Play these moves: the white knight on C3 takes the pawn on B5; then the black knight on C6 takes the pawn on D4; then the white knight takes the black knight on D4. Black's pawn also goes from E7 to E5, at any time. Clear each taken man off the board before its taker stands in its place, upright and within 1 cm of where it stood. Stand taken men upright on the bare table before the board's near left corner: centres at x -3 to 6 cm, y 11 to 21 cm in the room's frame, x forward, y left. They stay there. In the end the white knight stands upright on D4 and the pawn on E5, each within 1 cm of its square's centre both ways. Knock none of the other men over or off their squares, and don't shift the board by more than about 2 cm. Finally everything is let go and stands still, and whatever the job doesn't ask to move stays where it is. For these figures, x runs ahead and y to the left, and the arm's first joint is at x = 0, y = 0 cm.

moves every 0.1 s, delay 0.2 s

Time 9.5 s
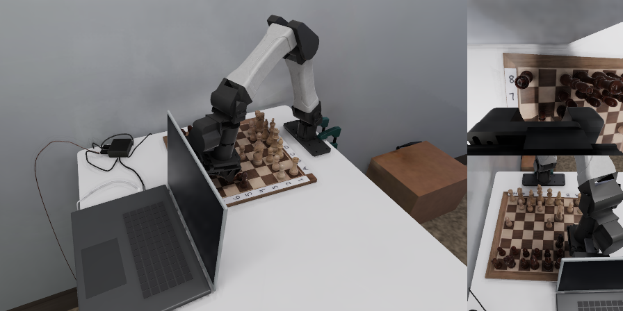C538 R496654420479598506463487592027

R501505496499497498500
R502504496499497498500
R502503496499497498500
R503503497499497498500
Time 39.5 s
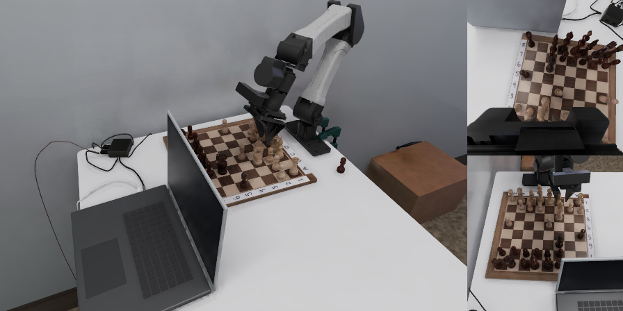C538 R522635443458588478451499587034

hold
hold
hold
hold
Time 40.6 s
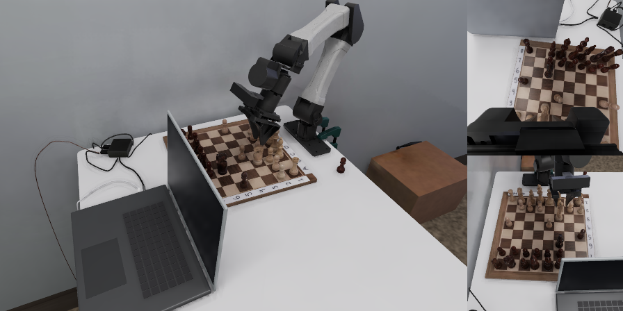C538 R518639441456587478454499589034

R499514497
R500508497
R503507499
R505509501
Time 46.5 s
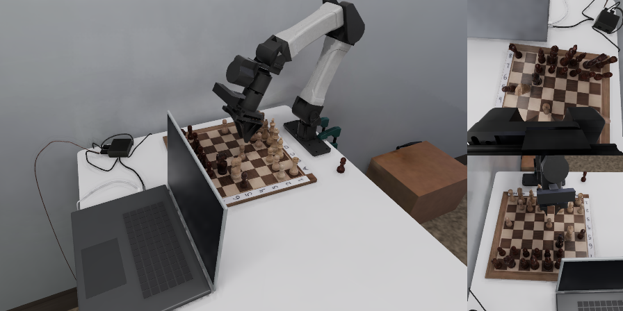C538 R508638446458588477452500588028

R502499503
R502502503
R502502503
R502502503
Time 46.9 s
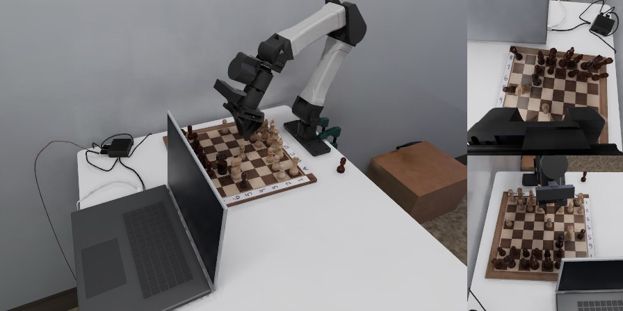C538 R508637447456587477453500588028

R501501502
hold
hold
hold
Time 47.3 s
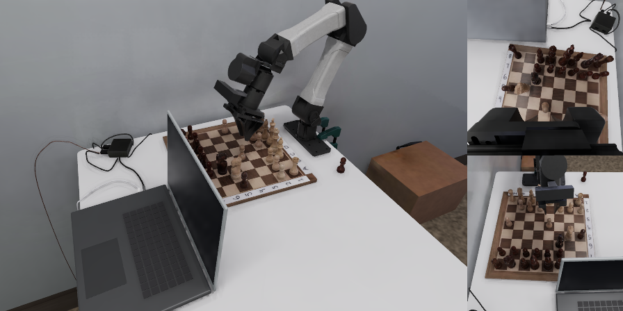C538 R508638447457587477453500588028

R497507499
R495514498
R493526497
R490533496
R489528495
R488517494498500503500
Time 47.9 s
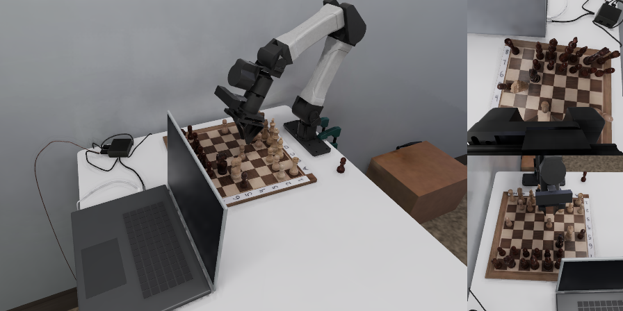C538 R510645448460589479453500588028

R486504492497500505500
R486499492497500505500
R489499494498500504500
R492501496
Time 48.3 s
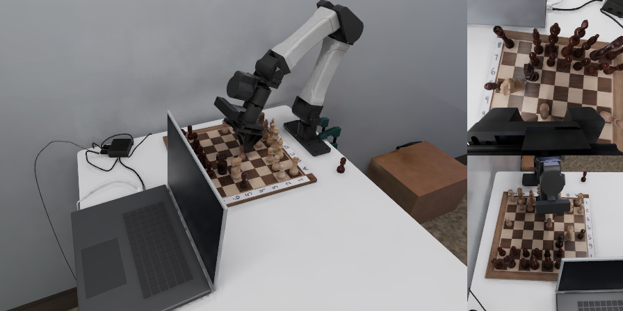C538 R508649448459589479453500588028

R494501496
R495501497
R496501497
R497501498
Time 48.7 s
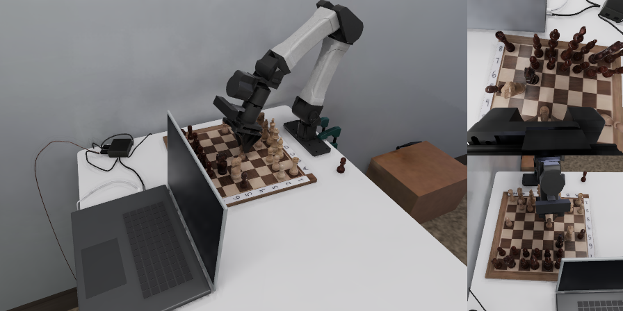C538 R507649448458588478453500588028

R498500498
hold
hold
hold
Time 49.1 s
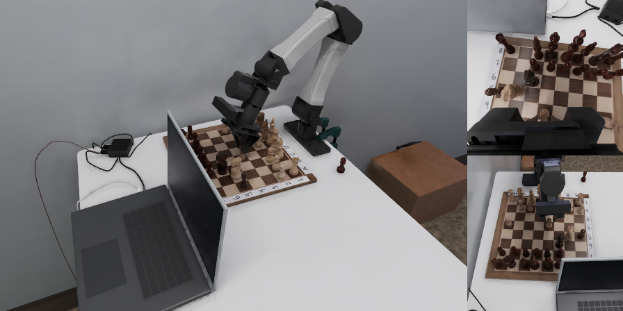C538 R506649447457588478453500588028

R501500500500500500479
R501500500500500500479
R501500500500500500489
R500500500500500500493
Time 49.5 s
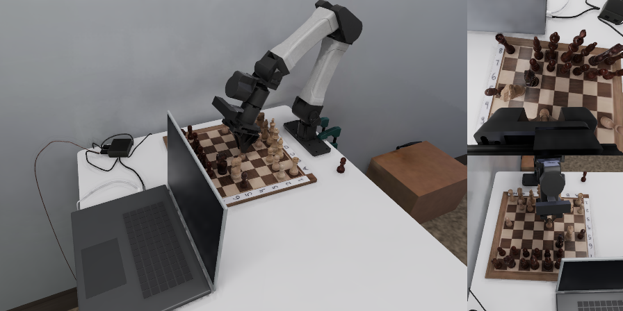C538 R506649447457588478453500588014

R500500500500500500493
R500500500500500500493
R502492500
R503485500500499500490
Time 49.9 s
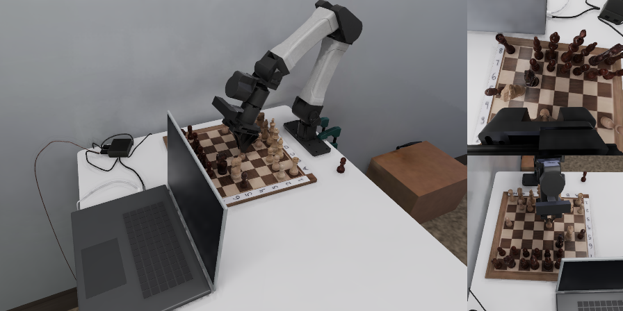C538 R506649447457588478453500588014

R516466496500491500490
R527448492500483500490
R546440485499471501490
R563445482499462500490
R580467484502455497490
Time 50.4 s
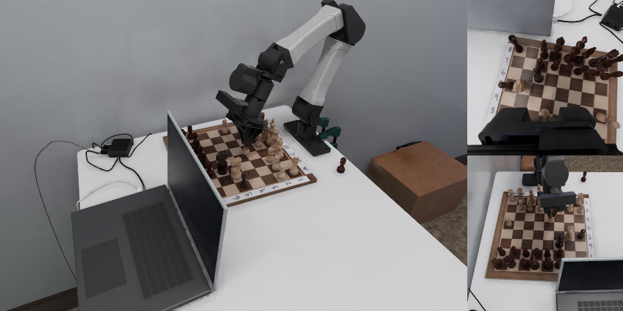C538 R510641445458587474446499584014

R587484487505452495490
R587495489505452495490
R583498490504453496490
R580508490503455497490
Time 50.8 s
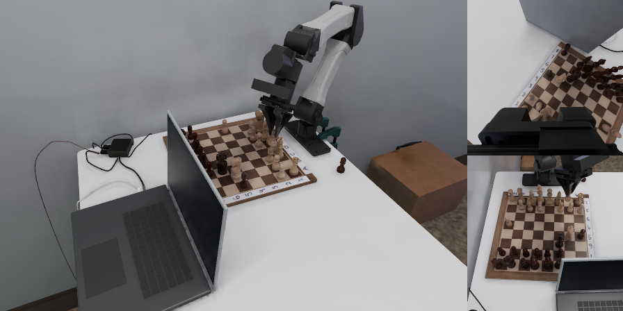C538 R536629436477586455410498543014

R577519490503456498490
R567534492504463499490
R555541489501470500490
R535539487498482500490
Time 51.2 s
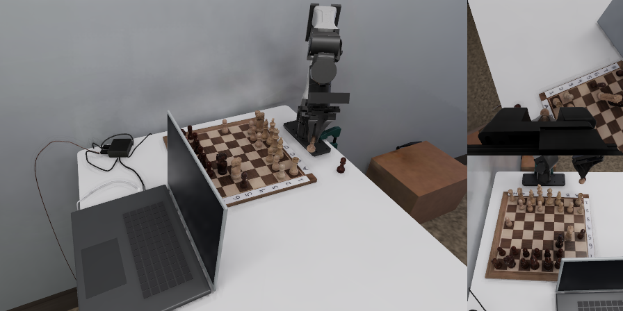C538 R562634432505588453401500489014

R521534485496489500490
R508523484494497500490
R504517484493500500490
R502510486493501500490
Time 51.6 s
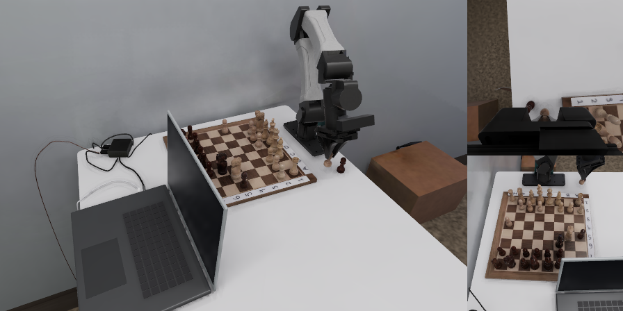C538 R571647433514590459404501471014

R501507489495501500490
R500502491496501500490
R500500493497501500490
R499499495
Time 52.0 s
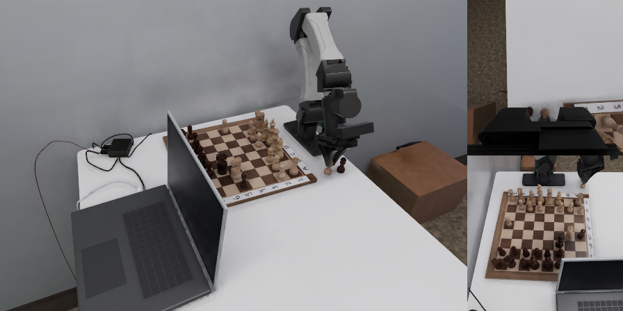C538 R572652431514589456405501470014

R499499497
R499499498
hold
hold
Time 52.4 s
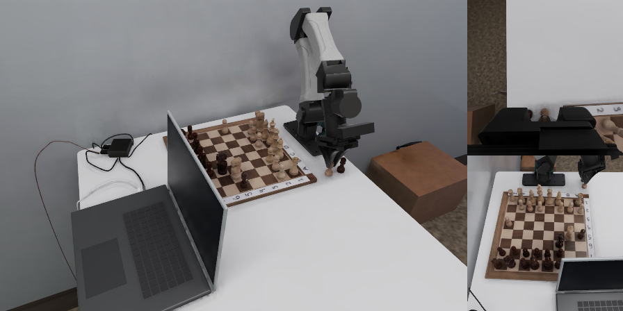C538 R572652429515588454405500470014

R499499499500501500518
R499499500500501500518
R500491500500501500517
R500482500
R498464500
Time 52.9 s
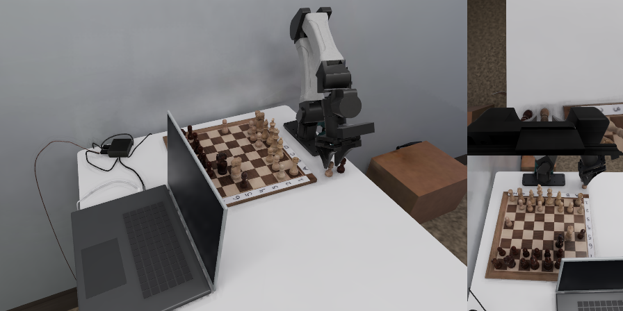C538 R572652429514588454404500471032

R496447499499502500500
R481448500499510500500
R465459506501517500500
R442481514504529500500
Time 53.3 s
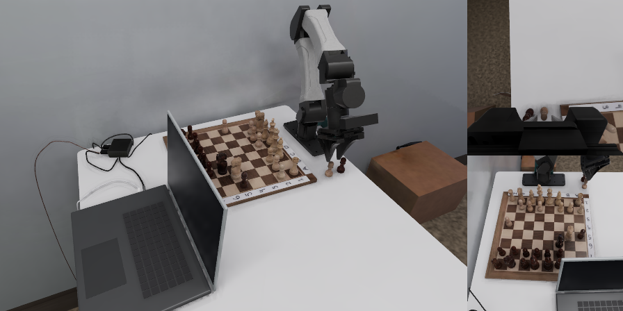C538 R571642427514587452404500472031

R430493517506534499500
R424497515504537499494
R424495509502537499494
R424494503499537499500
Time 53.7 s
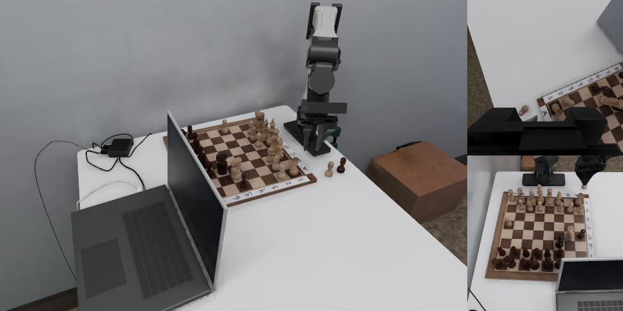C538 R547636430491588453402499517029

R421492498497537501505
R416490495495539503500
R413489494495541504500
R417489494496540505500
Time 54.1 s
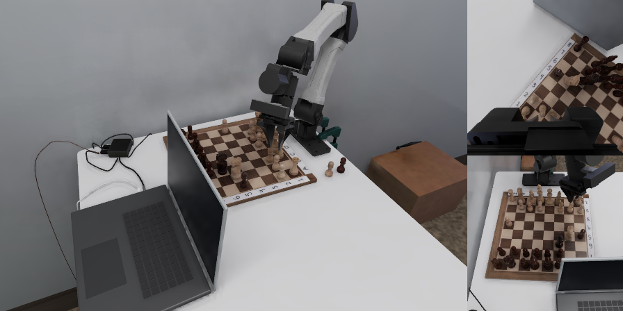C538 R524637434475590464418500557026

R422489495496538505500
R442490496496529505500
R458490498497522504500
R477491498498513503500
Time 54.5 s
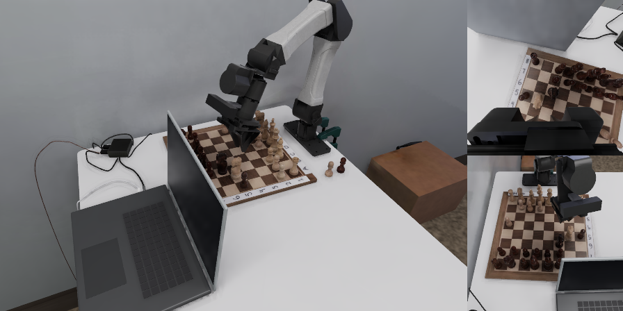C538 R500637433461589476446499584026

R487492498498507502500
R492493498498504501500
R494494499499503501500
R494494499
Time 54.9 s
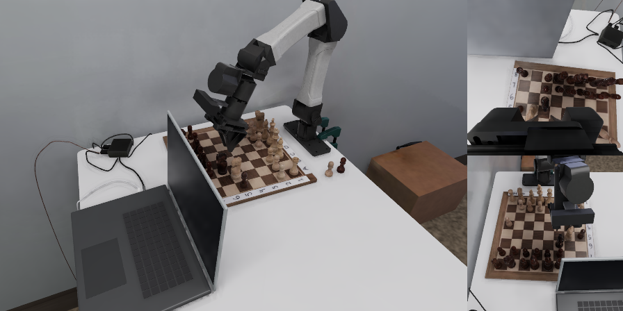C538 R496636433458588480455499589026

R494494498
R495495499
R497497500
hold
